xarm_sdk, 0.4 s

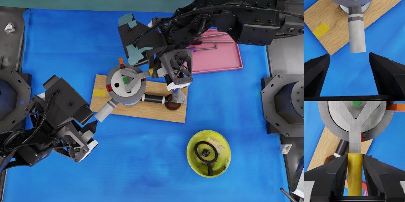R 45 -13 203, -13 35 -93, 95 31 -2, 16. L -65 146 188, 40 -32 -86, -69 -72 -6, 45. Camera -129 7 668, 21 -3 -98, 1 -100 3
right.set_servo_cartesian([44.8, -12.7, 203.0, -179.1, -22.1, 107.5])
right.set_gripper_position(200)
left.set_servo_cartesian([-64.7, 145.7, 187.9, -176.3, -31.0, -45.8])
left.set_gripper_position(571)

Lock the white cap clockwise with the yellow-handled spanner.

right.set_servo_cartesian([42.7, -11.2, 210.4, -179.5, -23.4, 107.7])
right.set_gripper_position(0)
left.set_servo_cartesian([-65.0, 139.1, 171.6, -178.7, -34.1, -42.1])
